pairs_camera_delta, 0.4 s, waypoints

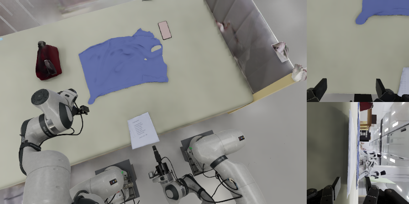R 6 304 1167, -36 -89 28, -3 -29 -96, 51. L -421 80 987, 1 28 96, 95 -32 8, 89. Camera 1226, 0 -27 -96

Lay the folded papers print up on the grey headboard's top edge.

R: position x=-1 y=+11 z=+13 rotation rx=+1.4 ry=-1.5 rz=+0.4 grip=-1
